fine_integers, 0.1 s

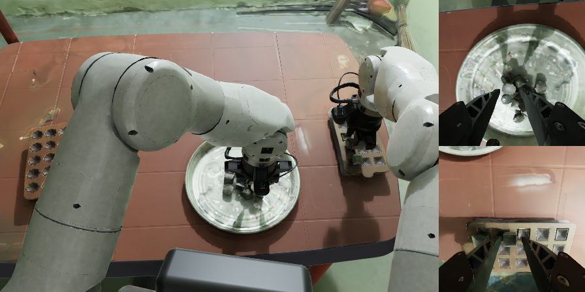R 550 -268 57, 0 0 -100, 98 18 -1, 40. L 401 -31 48, 1 0 -100, -14 99 0, 39. Camera 5 2 856, 51 7 -85, 14 -99 0
54965,-26842,5656,-20061,-24174,103,3966,40080,-3059,4803,-2247,31247,58,3909

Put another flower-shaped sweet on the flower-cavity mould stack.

55010,-26730,5663,-20059,-24168,85,4040,39920,-3308,3751,-2160,31292,79,3998
